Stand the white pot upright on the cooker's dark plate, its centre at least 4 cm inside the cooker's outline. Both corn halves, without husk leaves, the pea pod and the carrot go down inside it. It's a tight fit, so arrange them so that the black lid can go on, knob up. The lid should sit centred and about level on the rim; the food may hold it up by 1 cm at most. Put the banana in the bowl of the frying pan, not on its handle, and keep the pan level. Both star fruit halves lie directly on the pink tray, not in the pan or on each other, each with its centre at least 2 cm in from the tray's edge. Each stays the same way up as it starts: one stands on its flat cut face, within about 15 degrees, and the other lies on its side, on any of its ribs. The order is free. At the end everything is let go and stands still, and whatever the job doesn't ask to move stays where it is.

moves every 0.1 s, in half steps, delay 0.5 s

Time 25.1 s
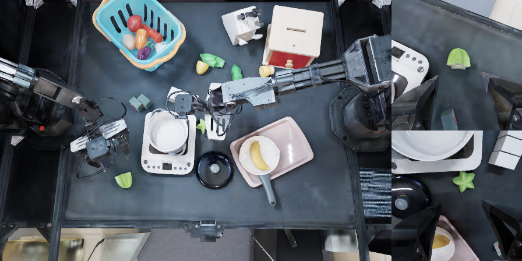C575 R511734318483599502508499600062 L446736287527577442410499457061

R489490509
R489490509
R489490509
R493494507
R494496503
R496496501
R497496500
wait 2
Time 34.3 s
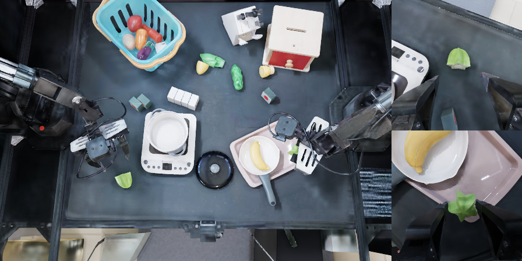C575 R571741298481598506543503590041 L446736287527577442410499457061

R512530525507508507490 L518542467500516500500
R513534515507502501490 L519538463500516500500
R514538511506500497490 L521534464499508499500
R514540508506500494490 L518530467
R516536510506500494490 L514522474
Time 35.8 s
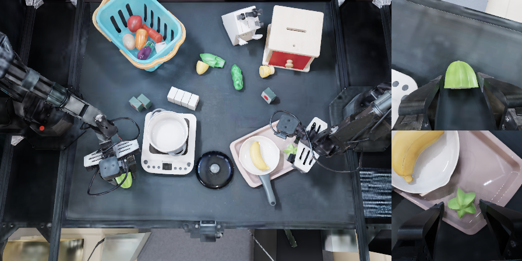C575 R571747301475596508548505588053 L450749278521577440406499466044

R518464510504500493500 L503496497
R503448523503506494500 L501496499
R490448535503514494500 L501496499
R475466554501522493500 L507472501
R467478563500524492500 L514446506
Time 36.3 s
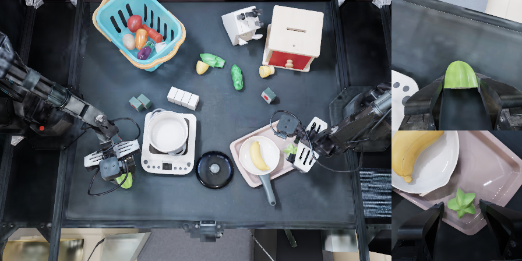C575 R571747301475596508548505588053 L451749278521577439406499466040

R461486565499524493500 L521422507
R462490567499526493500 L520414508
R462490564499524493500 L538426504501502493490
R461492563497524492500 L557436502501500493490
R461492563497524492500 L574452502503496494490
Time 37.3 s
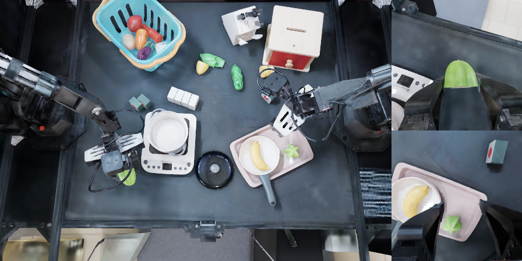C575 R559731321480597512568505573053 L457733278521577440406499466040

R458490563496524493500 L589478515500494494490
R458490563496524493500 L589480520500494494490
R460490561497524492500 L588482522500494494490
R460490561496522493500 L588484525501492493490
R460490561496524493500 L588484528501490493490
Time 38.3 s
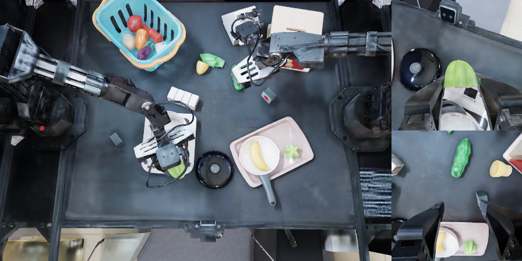C575 R538722350490599512590504543053 L492728283529578444409504458040

R457492561494526494500 L585482536500490492490
R460498561494528494500 L587480537500492492490
R468522550496522496500 L585480539501492490490
R478544540499512496500 L585480539501492490490
R487538518499504496500 L585480539501490490490
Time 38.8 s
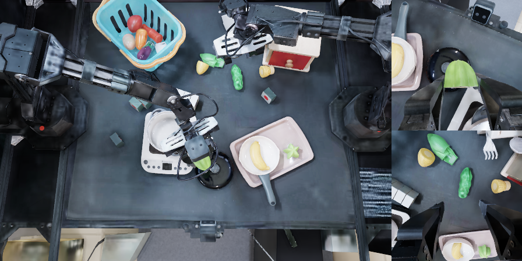C575 R528718364494599511596503526053 L509729289534578447412506453040

R494520509 L585478539501490493490
R499508504 L585476539500490492490
R501506501 L585474539501492490490
R503506500 L587474540503492489490
R501504499 L585472542501492490490
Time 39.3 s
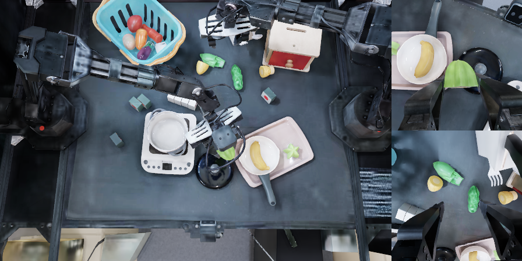C575 R522721374497600509599501514053 L524730295538578450414508449040

R503506500 L585470542501492490490
R501504501 L585466542501492490490
R503504500 L584466540503492489490
R503506500 L582466539503492489490
R503504500 L558462529501494490490
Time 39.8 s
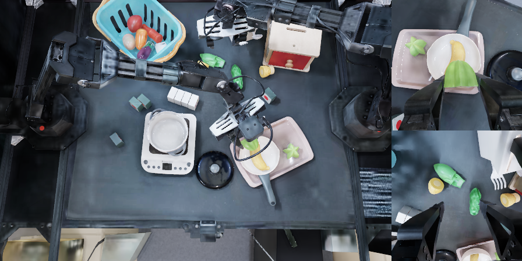C575 R521722374498600509599501514053 L540732302541578453417510445040

R503506500 L551464528501494490490
R503504500 L551464525501494487490
R503506500 L551464525500492489490
R503504500 L541462524501494490490
L531466520501496490490
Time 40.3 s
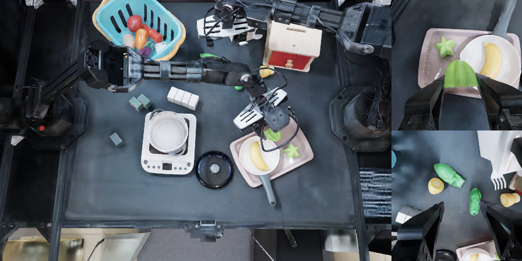C575 R521722374498600509599501514053 L557734309544578456420512441040

L523470514501498490490
L520472514500498492490
L520468511498498490490
L518470513498496490490
L518466513500496489490
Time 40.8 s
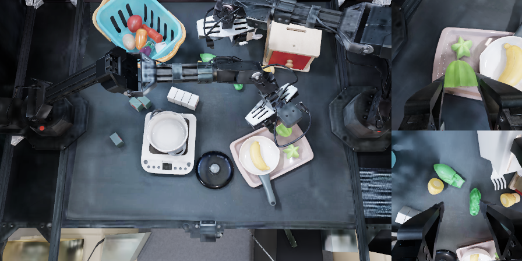C575 R521723374498600509599501514053 L564736312546578458422513439040

L520466511500496489490
L517462511500498489490
L517458511501498490490
L516452510501498490490
L513450510500498492490
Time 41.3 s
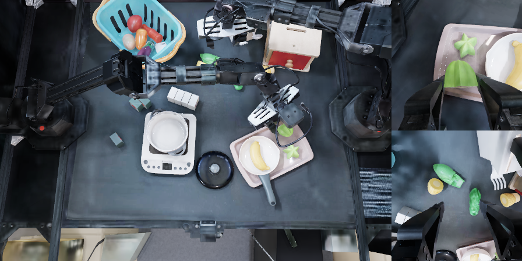C575 R521723374498600509599501513053 L566739313546578458422513438040

L510452507498498490490
L513452507498498490490
L511454508500498492490
L511452511500498492490
L511452508501498490490
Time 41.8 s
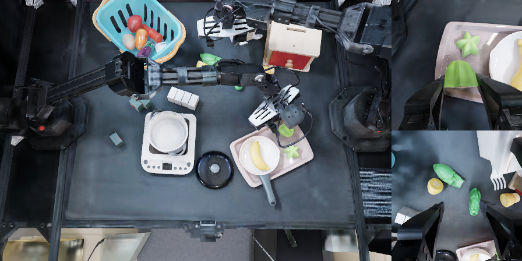C575 R521723374498600509599500513053 L567741314547578458422514438040

L511452508498498490490
L511452508498498490490
L511454508500498492490
L510452510500498492490
L511452508500498492490
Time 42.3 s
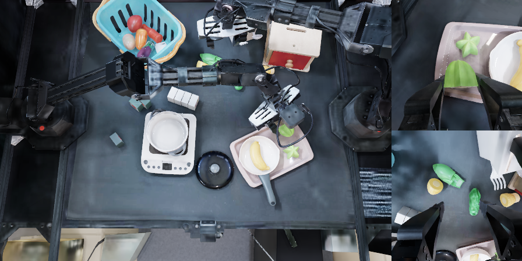C575 R521723374498600509599500513053 L567741314547578458422513439040

L511452508500498492490
L510454507498498490490
L510452510500496489490
L510454510501496490490
L511442508500498489490
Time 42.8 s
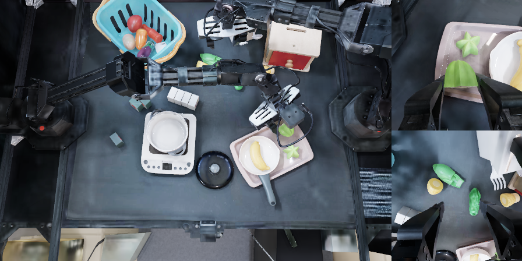C575 R521723374498600509599500513053 L567741314546578458422513439040

L513438507500498489490
L511438508500500489490
L513438507500498489490
L513436507500498489490
L514434508500498489490
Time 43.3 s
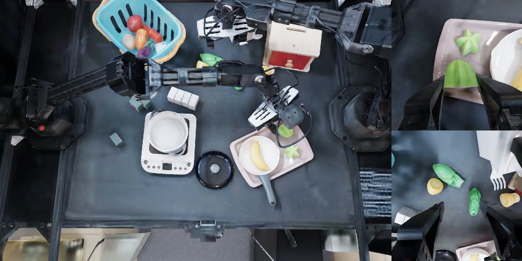C575 R521723374498600509599500513053 L567743314546578458423513438040

L514436508501498487490
L514436506500498489490
L514440508500498489490
L514438506500498489490
L514442508500498489490
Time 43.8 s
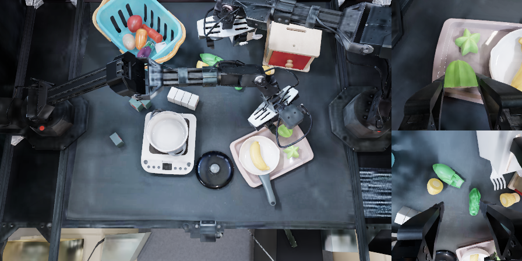C575 R521723374498600509599500513053 L566743314546578458422512438040

L513444510500498489490
L511444506500498489490
L511444508500498489490
L511446506500498489490
L510444507498498490490
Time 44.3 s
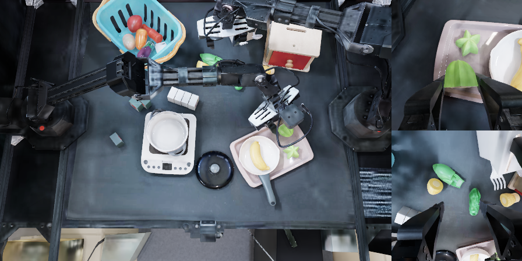C575 R521723374498600509599500513053 L567742314546578458422513438040

L510444507498498490490
L511442506500498489490
L511440506500498489490
L511442508500498489490
L510440507500500489490
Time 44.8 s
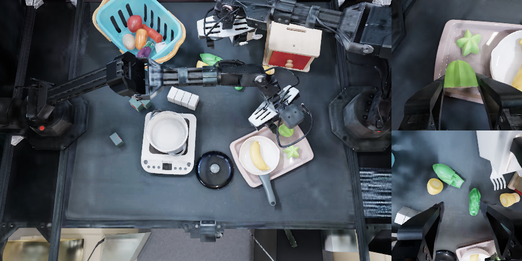C575 R521723374498600509599500513053 L567742314547578458423513438040

L511440506500500489490
L514458508498500487490
L518470507496500484490
L520486508493500485490
L517496508491498486490
L513496510494498489490
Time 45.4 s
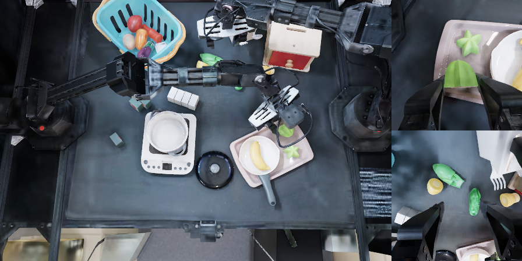C575 R521723374498600509599500513053 L567743314547578458423513438040

L511490508497498492490
L511482508499498493490
L510482507500498494490
L509482506501500493514
L507482507503500494514
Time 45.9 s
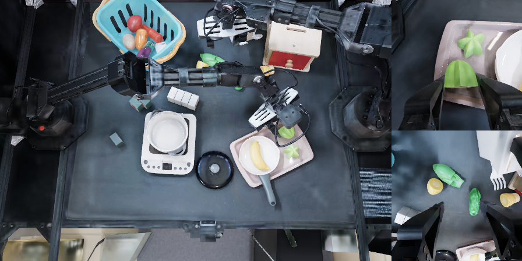C575 R521723374498600509599500513053 L569747314550574455423515438040

L506478506503500494512
L507468504501500493500
L507470507500498494500
L507470504
L507470504
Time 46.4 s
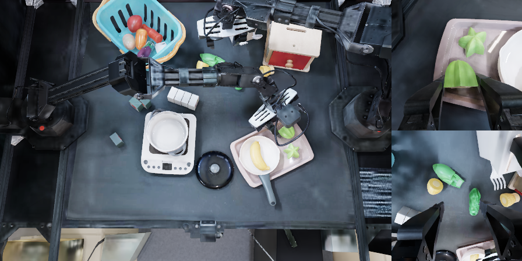C575 R521723374498600509599500513053 L569749314551573454423514438050

L509466506501500493500
L507468504501500493500
L506456506
L509442506
L507430507
L509418506501498493500
L507392507500498492500
L506366508501498487500
L489352509501488487509
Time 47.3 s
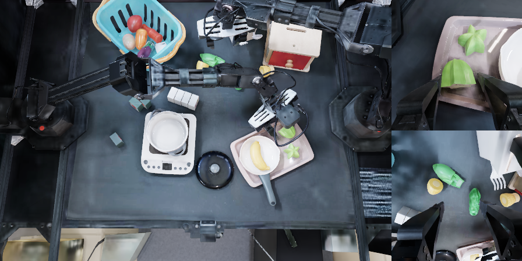C575 R521723374498600509599500513053 L569749314551573454423514438052

L472356509501478490509
L451380505499466496506
L438400501499462499500
L431412494500460497500
L428418491500460497500
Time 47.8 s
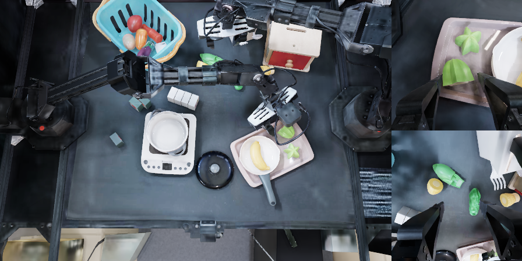C575 R521723374498600509599500513053 L566742314549575455423512437056

L425420494501460499500
L425424496501462499500
L425426499501462499500
L424430498500462500500
L425432499500462500500
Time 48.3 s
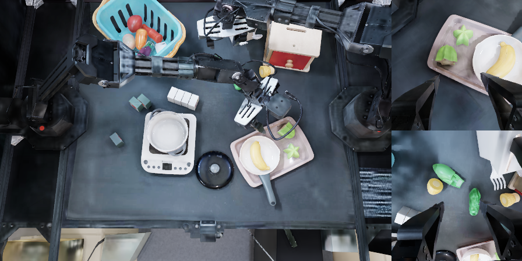C575 R521723374498600509599500513053 L554732316554578468442507419061

L424434501503462500500
R508514486501502501500 L424438504503462500500
R518528470504502501500 L421442506503462503500
R525534457507500501500 L422446513503460503500
R526532445509496503500 L422448519501460504500
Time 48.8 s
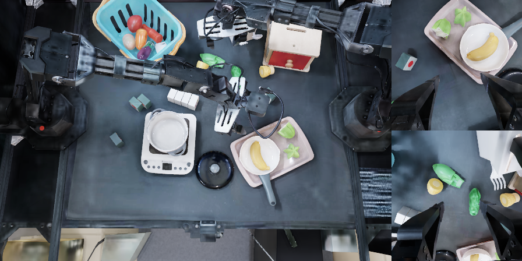C575 R521723374498600509599500513053 L534724315555583487475502403061

R528534443509496503500 L424452523501460504500
R528536443509496503500 L427456529501458504500
R529540447509498503500 L428460533501460504500
R529542447509498503500 L430462537501462504500
R521546464504496501500 L431464544501468504500
